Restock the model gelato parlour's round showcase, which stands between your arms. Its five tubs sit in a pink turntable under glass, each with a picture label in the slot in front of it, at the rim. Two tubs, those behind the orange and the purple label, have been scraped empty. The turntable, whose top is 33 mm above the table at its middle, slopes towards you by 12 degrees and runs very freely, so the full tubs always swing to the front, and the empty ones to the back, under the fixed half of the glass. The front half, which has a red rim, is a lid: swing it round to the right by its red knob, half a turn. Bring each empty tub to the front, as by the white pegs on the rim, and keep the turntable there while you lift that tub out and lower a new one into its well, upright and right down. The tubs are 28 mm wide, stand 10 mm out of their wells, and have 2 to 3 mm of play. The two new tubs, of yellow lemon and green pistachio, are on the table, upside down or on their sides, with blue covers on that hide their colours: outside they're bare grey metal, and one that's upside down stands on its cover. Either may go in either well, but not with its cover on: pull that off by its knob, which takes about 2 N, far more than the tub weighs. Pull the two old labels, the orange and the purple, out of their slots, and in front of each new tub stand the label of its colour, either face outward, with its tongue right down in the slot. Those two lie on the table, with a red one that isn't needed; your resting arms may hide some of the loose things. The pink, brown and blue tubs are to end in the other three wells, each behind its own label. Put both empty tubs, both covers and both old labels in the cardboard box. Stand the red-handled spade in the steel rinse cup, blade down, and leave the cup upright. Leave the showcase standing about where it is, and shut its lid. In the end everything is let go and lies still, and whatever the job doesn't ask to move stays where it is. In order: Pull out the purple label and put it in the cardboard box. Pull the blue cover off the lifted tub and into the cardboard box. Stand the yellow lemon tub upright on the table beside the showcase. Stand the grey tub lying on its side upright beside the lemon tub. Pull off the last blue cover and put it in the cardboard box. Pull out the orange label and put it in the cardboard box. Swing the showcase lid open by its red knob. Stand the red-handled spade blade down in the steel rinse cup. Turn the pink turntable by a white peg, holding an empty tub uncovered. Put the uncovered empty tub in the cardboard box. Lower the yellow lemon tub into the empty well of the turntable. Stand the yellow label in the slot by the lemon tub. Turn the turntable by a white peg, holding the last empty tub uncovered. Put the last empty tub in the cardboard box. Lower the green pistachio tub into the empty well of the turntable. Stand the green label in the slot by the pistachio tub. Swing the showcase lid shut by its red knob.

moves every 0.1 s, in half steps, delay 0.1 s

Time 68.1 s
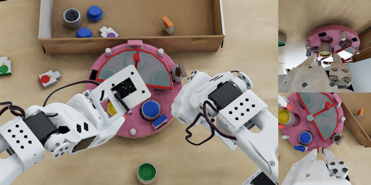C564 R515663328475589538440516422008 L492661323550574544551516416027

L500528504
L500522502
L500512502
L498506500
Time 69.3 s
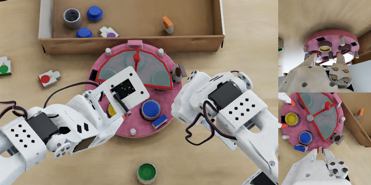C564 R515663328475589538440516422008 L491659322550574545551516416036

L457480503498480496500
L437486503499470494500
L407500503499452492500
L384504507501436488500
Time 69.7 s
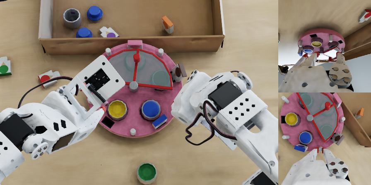C564 R515663328475589538440516422008 L479656324544570556569513429036

L377508506504424486500
L375506506508418487500
L377518506511414489500
L379530506514412487500
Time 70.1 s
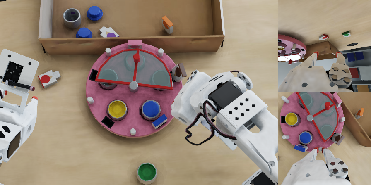C564 R515663328475589538440516422008 L452657325510563577598507482036

L395544502511424489500
L409550500511436493500
L436544497505456494500
L458538493498472496500
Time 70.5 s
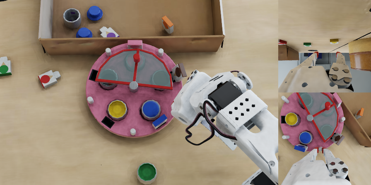C564 R515663328475589538440516422008 L433665325476557579596501528036

L482522496498488498500
L496512496
L500504498
L500506498
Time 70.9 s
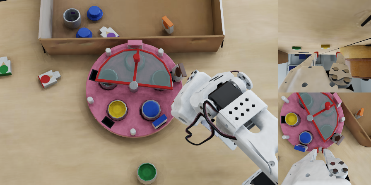C564 R515663328475589538440516422008 L431668325472558577594500534036

L500506498
L502504498
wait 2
R493502491502490500494 L496510514506500501500
R486502480502478498494 L491520525512500503500
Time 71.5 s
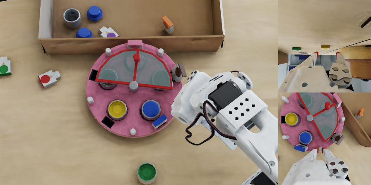C564 R515663328475589538440516422008 L430667326471554579594500534036

R484504478500478498494 L491526525508502503500
R488504481500482498494 L491522525506502503500
R488504485499480494494 L494514521
R485504486499476492494 L496510516
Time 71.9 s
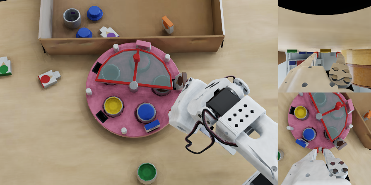C564 R513664324473590534449517416008 L428672331471550581594500534036

R491504491499484494494 L495504507500498500476
R496502496500494498494 L494502501500496500476
L496500500500498500483
L498500500500498500492
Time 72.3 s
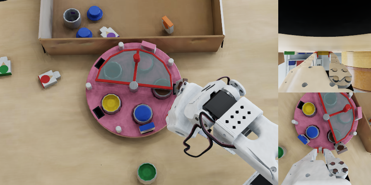C564 R513664323473591533454518413008 L427672332470550581594500535020

L506484501497506506492
L514464502495512509492
L531470491482536532490
L542486481472556551490
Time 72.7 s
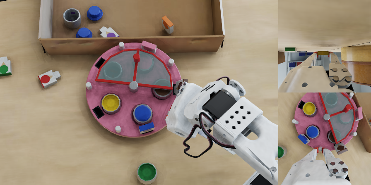C564 R512664323473591533454518413008 L429667331472552580596512526020

L553490478469570559490
L555486480471578563490
L554486482477582564490
L554486482481584564490
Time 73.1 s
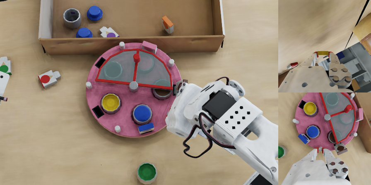C564 R512664323473591533455518413008 L439666326487563577579553470020

L554488484485586563490
L552486488489586561490
L550490488493588562490
L550494488497590562490
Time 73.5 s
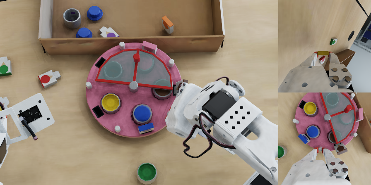C564 R512664323473591533455518413008 L450663324503567574516573433020

L548496487501590561490
L548492487505590559490
L550488490512590558490
L551488490516590558490
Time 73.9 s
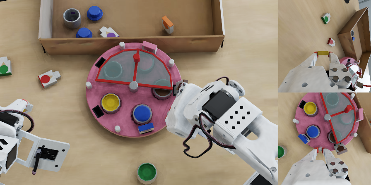C564 R512664323473591533455518413008 L461661322520570569436562455020

L551488492518590556490
L551488492518590554490
L553490492520592555490
L555490494522592553490
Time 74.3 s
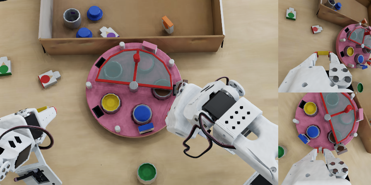C564 R512664323473591533455518413008 L470659320531572562406534507020

L557490496524592551490
L559490497524592551490
L557492498525586545490
L555494498524578539490
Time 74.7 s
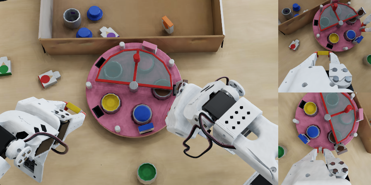C564 R512664323473591533455518413008 L481658320539576551426494567020

L534514500513548524490
L516530502507520511490
L506524499501508506490
L503510494500506504490
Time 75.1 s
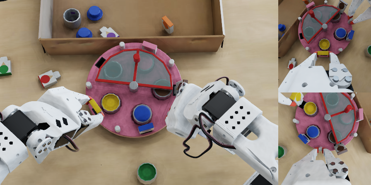C564 R512664323473591533455518413008 L486661321541577548442482579020

L502502496
L502502496
L504502496
L504502496
L504502496
L504502496
L502502496
L502502496
L504502496
L503502494
L502502496
L498500500506508505490
L494500503511512507490
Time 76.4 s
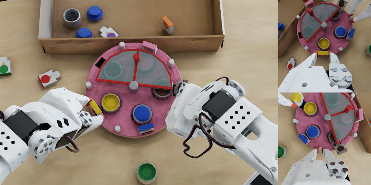C564 R512664323473591533455518413008 L486661321541577548444480580020

L496512504507508507490
L500520502502504502490
L500522502
L500522502498500504490
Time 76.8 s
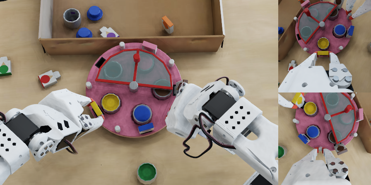C564 R512664323473591533455518413008 L486664321542576549447477582020

L500514502
L498506500
L498504498
L498506498
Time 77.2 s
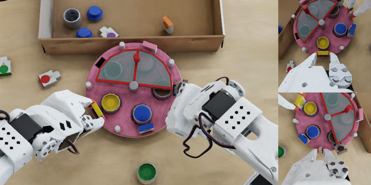C564 R512664323473591533455518413008 L486665321541577549447477582020

L498506498
L498504498
L498506498
L498504498
L498506498
L498506500
L498506498
L498504498
L498504498
L498502502500500500514
L497500506502498500511
L495478493500500500509
L495458477496500498500
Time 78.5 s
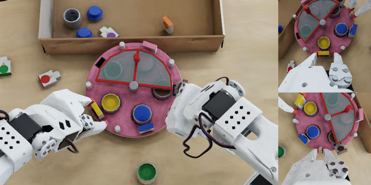C564 R512664323473591533455518413008 L485665321540578548447477581030

L488456485484468478500
L478470498470434464500
R491502493497482492494 L478480499464422460500
R481504486496464481494 L480484502465418456500
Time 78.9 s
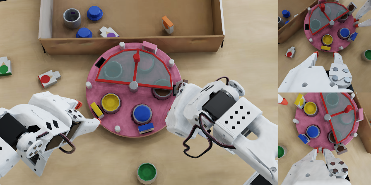C564 R512664322473591531460519410008 L481657319538578549417506555030

R480506482494458479494 L478486499463416454500
R482506484496460481494 L478486498463416454500
R476504485498456482494 L480486500465416454500
R472506483496448481494 L480488500465416454500
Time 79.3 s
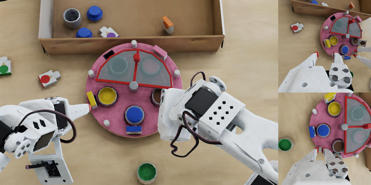C564 R507665319478595521493520402008 L477655320534580550411545489030

R468506484497462488494 L480490498467416454500
R465506486496476496494 L480492498469416454500
R467504490498488498494 L478494499469416454500
R468502494498494500494 L478494499469416454500
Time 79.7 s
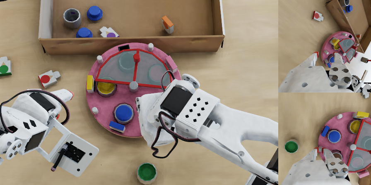C564 R500666317479597515515519403008 L472653320530581550465558426030

R470504497 L480496498471416452500
R470502499498496502494 L480498498471414452500
R482502500 L478502498471414454500
R492500499 L480502498473414455500
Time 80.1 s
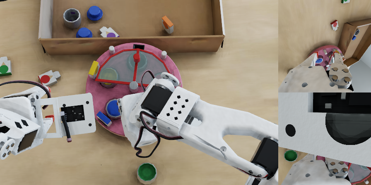C564 R495666317478597514519518404008 L467653320527582551538539416030

R496500496500500502514 L480500498475414453500
R495500493501498506512 L480498498475412453500
R497478490502498504509 L482500498480426462500
R499456488500498502500 L486500498483440470500
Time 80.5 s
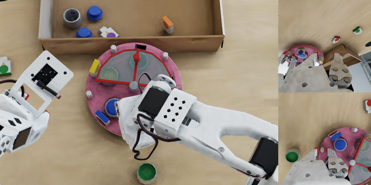C564 R495664315479597513521518404018 L463654320523582552587507451030

R503448488 L492500497492468485500
R505452489499504506500 L496500498498494498500
R535480494500526514483
R563504497503544523483
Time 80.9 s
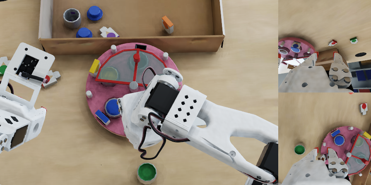C564 R500657312475596515512519403005 L463653320522582552591502458030

R561514493502540518491
R549510494500532514500
R524506499501518508500
R506502503501508506500
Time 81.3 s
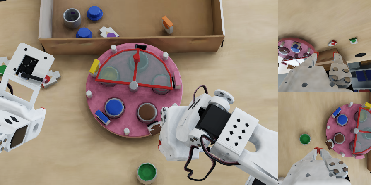C564 R509659310471594520495519402000 L463654319522583552591502459030

R498498504502504504500
R498498504
R498498504
R498498504
R498498504
R498498504
R498498504
R498498504
R498498504
R498498504
R498498504
R499510510502508504500
R502522514502512504500
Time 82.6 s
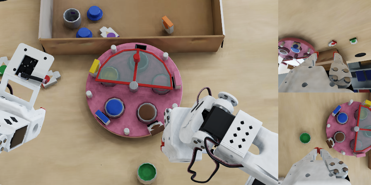C564 R508661311471593521493520402000 L463653319522583552591502459030

R506528515498514500500
R504526515498514500500
R498514516500512502500
R494502517500510502500
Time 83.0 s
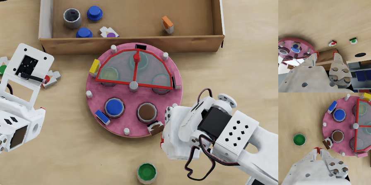C564 R509665313473594522488519403000 L463653319522583552591502459030

R492496517502510502500
R490494517502508504500
R492496517502508504500
R492496517502508504500
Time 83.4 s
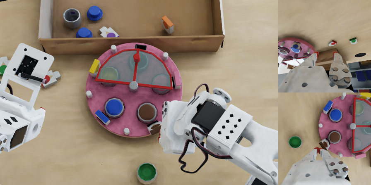C564 R508664315473594522485519403000 L463653319522583552591502459030

R495496511502508504500
R495496506502506504500
R497498506
R497498506
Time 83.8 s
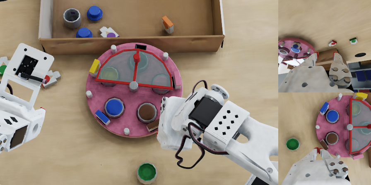C564 R508664316474594523483519403000 L463654319522583552591502459030

R497498506
R497498506
R497498506
R497498506
R497498506
R497498506
R498498504
R497498506
R497498506
R501494490500494500500
R505488474500486498500
R498472480498488498500
R489460491500492500500
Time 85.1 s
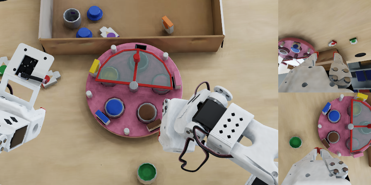C564 R508660314473594521487518403000 L463654319522583552591502459030

R454466517502494504519
R427482536500494500519
R402496551502492500515
R391504558502492502500
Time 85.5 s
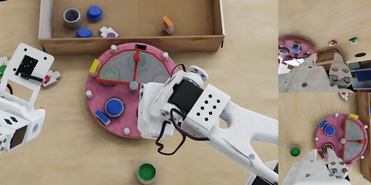C564 R493657322471594521492519402018 L463654319522583552591502459030

R412514548
R429514538502496500500
R464526530500500500500
R489532529502506500500
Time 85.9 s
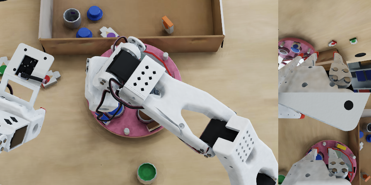C564 R482659328472594520494519402018 L463654319522583552591502459030

R498524518502506502500
R497508512504504504500
R505506513500506500482
R506502515500506500482
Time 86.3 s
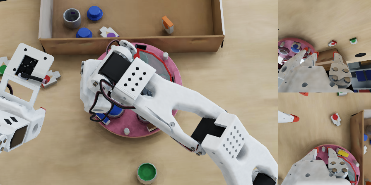C564 R482664330473594520493519402011 L463654319522583552591502459030

R503500510500504500491
R499502506500502500494
R497500488500490498494
R494500467502476496494
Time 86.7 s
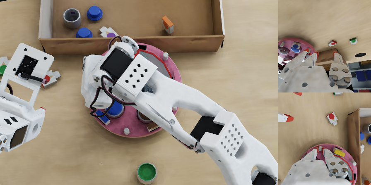C564 R482663330473594520493519402008 L463654319522583552591502459030

R502504464501474494494
R512506469501478492494
R516504470501480494494
R522506468500484496494
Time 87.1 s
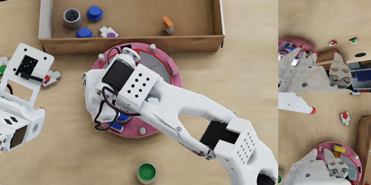C564 R485665323476596515512519403008 L462654319522583552591502459030

R523502472500488498494
R525502479500492498494
R530502487502498500494
R539502494502504502494
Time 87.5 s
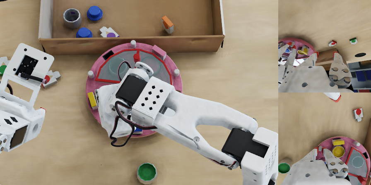C564 R490666318478597514518518403008 L462654319522583552591502459030

R541500497
R539500494502504500494
R538500500502508500494
R538498504502510500494
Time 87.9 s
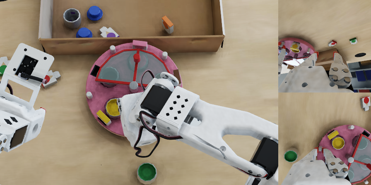C564 R498666316479597515516518403008 L462654319522583552591502459030

R541498509500518500494 L528500503502520502508
R545500509498524498494 L554502504506542505508
R540496517501544510494 L586506504511564505505
R536494522505560523494 L606510504515572506500
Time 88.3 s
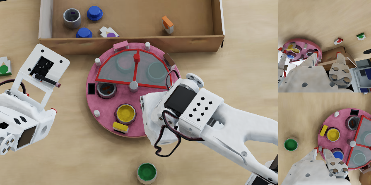C564 R506665318480596518500519402008 L471654320531581549579507439037

R532494524507564527494 L604520502513564506500
R529494525507562529494 L595526501513554506500
R525494529507554525494 L570522500510538503500
R521494529508544521494 L548516499508524501500
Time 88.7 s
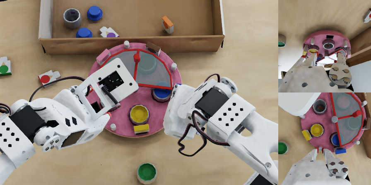C564 R512664323475592531457518411008 L489658322545579542551515415037

R517494530506536515494 L527508497504514500500
R514494534503532510494 L513502495502508500500
R505494523501518506494 L508498497
R501498510502508502494 L506500497
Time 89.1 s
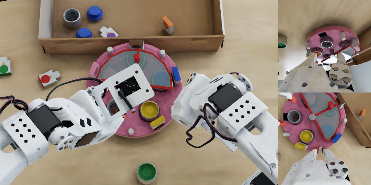C564 R516663328476589538440517422008 L492659322547578541547517414037

L506500497
L506500497
L506500497
L506500497
L506500497
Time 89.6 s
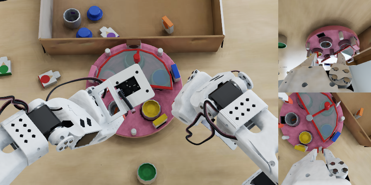C564 R516663328476589538439516422008 L492659322547578541547517413037

L508500497
L506500497
L506500497
L506500497
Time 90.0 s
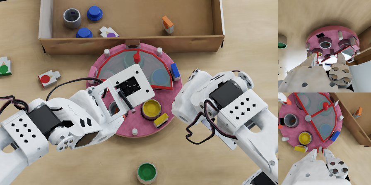C564 R516663328476589539438516423008 L492659322547578541547517413037

L506500497
L506500497
L506500497
L508516497
L510534497500506502500
